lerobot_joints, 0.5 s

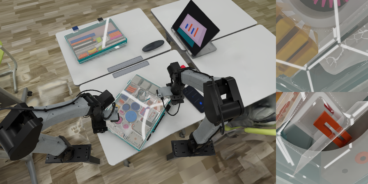R joints 13 100 57 -47 0 -84, 278 -245 13, 0 -1 -100, 99 12 0, 80. L joints -45 85 42 -49 3 34, 141 154 18, -7 -1 -100, -98 -19 7, 85. Camera -95 -18 830, 45 -3 -89, -5 -100 1
{"right_j1.pos": 13.2, "right_j2.pos": 100.1, "right_j3.pos": 56.8, "right_j4.pos": -46.8, "right_j5.pos": 0.2, "right_j6.pos": -83.6, "right_grip.pos": 81, "left_j1.pos": -45.4, "left_j2.pos": 85.1, "left_j3.pos": 42.3, "left_j4.pos": -49.1, "left_j5.pos": 3.2, "left_j6.pos": 33.5, "left_grip.pos": 87}

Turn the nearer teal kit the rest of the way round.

{"right_j1.pos": 14.7, "right_j2.pos": 81.6, "right_j3.pos": 37.1, "right_j4.pos": -49.8, "right_j5.pos": -7.0, "right_j6.pos": -66.1, "right_grip.pos": 81, "left_j1.pos": -35.4, "left_j2.pos": 97.3, "left_j3.pos": 59.6, "left_j4.pos": -47.9, "left_j5.pos": 3.2, "left_j6.pos": 63.7, "left_grip.pos": 86}
